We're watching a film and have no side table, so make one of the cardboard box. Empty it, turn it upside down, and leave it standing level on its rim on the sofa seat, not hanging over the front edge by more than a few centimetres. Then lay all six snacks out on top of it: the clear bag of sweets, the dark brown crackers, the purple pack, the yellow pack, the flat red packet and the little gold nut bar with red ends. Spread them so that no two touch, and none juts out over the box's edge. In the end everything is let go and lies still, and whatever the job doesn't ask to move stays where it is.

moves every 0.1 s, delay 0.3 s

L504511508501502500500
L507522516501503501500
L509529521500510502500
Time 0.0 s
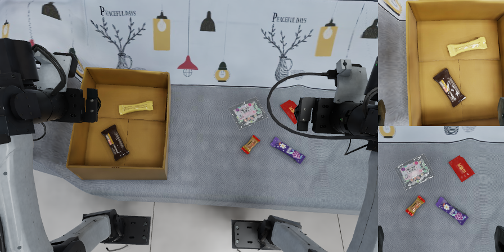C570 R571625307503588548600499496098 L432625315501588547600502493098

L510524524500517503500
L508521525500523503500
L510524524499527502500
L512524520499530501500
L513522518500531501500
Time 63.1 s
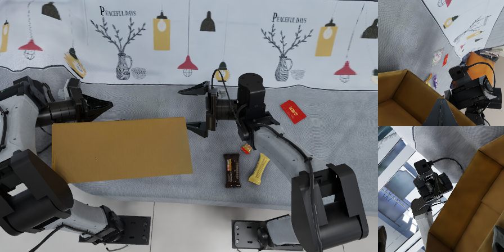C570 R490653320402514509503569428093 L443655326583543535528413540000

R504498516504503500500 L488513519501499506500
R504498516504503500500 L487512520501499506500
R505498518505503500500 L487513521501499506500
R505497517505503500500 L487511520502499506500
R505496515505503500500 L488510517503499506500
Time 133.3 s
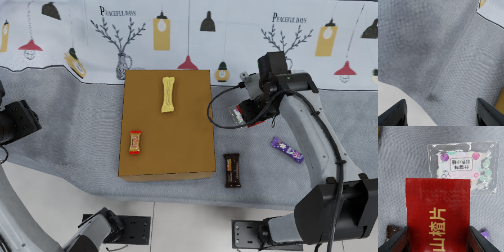C570 R542669324493598517594500535050 L400629303477587544589501546060

R487474482503513496500
R484477483504511496500
R480479482504511496500
R471477481505510497500
R480481486504509497500
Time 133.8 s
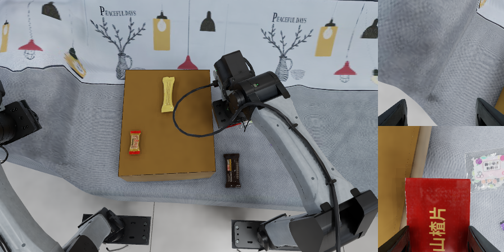C570 R525658318497598522596497526050 L400629303477587544589501546060

R482488488504510497500
R479494488503510496500
R471494487504509496500
R478492490504508497500
R480491491506509499500
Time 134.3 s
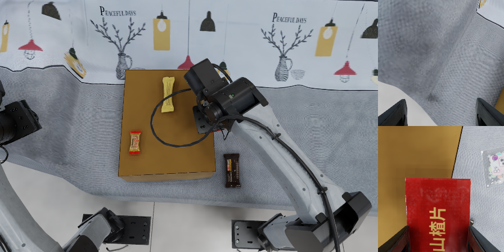C570 R513654313499597526598495520050 L400629303477587544589501546060

R479490491507510499500
R471490489509509500500
R478491491507507500500
R479493492507508501500
R476492494508509502500
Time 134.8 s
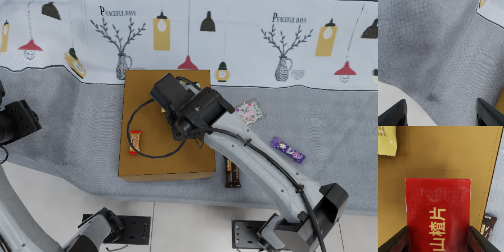C570 R499654309500596529599495516050 L400629303477587544589501546060

R469492493510510503500
R476492493508507502500
R481498496508508502500
R485501501508509502500
R485504502508508503500
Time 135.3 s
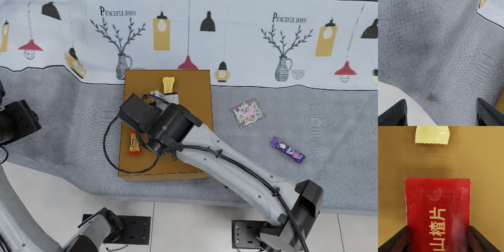C570 R485655303499595532599496512050 L400629303477587544589501546060

R483505501508506503500
R486504501508506503500
R491505502507505501500
R496505502506505500500
R500505503505504499500
